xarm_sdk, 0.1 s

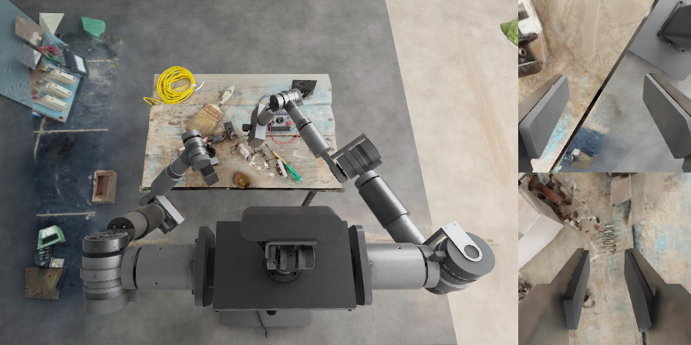R 557 80 32, 4 32 -95, 99 -11 0, 21. L 362 239 108, -1 -1 -100, -86 -50 1, 44. Camera -43 55 1203, 35 -1 -94, 0 -100 1
right.set_servo_cartesian([557.2, 80.0, 32.0, 179.8, -19.0, 83.5])
right.set_gripper_position(222)
left.set_servo_cartesian([361.7, 238.9, 108.0, 179.4, 0.0, -59.8])
left.set_gripper_position(471)

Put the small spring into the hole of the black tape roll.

right.set_servo_cartesian([556.2, 84.2, 32.2, 180.3, -19.5, 83.9])
right.set_gripper_position(213)
left.set_servo_cartesian([361.7, 238.8, 107.9, 179.5, 0.1, -59.8])
left.set_gripper_position(477)
